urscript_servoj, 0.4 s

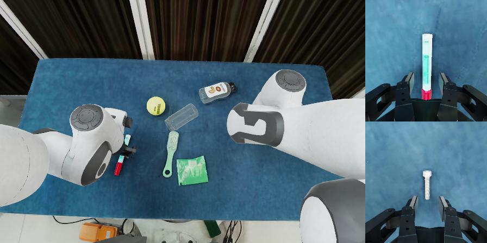R joints 5 20 -2 -137 3 157 156, 503 -232 38, 1 0 -100, 37 93 1, 34. L joints 16 7 -19 -160 12 167 -52, 373 213 39, 1 0 -100, -13 -99 -1, 42. Camera 181 -6 873, 36 2 -93, 8 -100 1
servoj([0.0812, 0.3503, -0.0427, -2.3853, 0.0492, 2.7377, 2.7296]) # right
rq_move(154) # right
servoj([0.2799, 0.1159, -0.3378, -2.8000, 0.2013, 2.9143, -0.9050]) # left
rq_move(130) # left

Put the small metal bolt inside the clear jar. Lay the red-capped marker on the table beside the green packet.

servoj([0.1456, 0.3942, -0.1000, -2.3766, 0.1149, 2.7707, 2.6512]) # right
servoj([0.2546, 0.1897, -0.2932, -2.7631, 0.2593, 2.9367, -0.9463]) # left
